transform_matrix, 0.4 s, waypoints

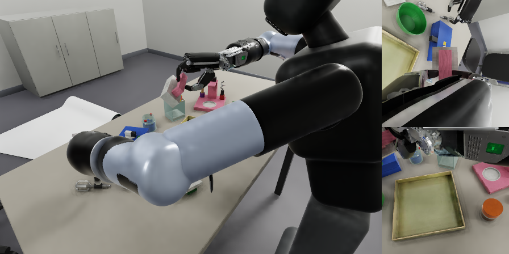R 375 80 215, 38 68 -63, 54 39 74, 21, tips 1 28 142, -8 68 131, -10 40 76, -28 43 76, -45 48 72. L 422 380 51, 10 1 -99, 71 -70 7, 35, tips -20 14 141, -11 65 128, 0 49 79, 16 48 69, 34 54 70. Camera -32 591 496, 49 -67 -56, -81 -59 0
right matrix: -0.752 0.541 0.377 0.375 0.622 0.393 0.677 0.080 0.218 0.744 -0.632 0.215; gripper: 0.021; thumb: 0.001 0.028 0.142; index: -0.008 0.068 0.131; middle: -0.010 0.040 0.076; ring: -0.028 0.043 0.076; little: -0.045 0.048 0.072
left matrix: 0.693 0.714 0.101 0.422 0.717 -0.697 0.005 0.380 0.074 0.069 -0.995 0.051; gripper: 0.035; thumb: -0.020 0.014 0.141; index: -0.011 0.065 0.128; middle: 0.000 0.049 0.079; ring: 0.016 0.048 0.069; little: 0.034 0.054 0.070

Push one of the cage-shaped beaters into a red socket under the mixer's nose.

right matrix: -0.753 0.540 0.377 0.374 0.622 0.394 0.677 0.080 0.217 0.744 -0.632 0.215; gripper: 0.000
left matrix: 0.721 0.690 0.067 0.432 0.686 -0.724 0.080 0.397 0.104 -0.012 -0.995 0.026; gripper: 0.040; thumb: -0.020 0.015 0.141; index: -0.011 0.065 0.127
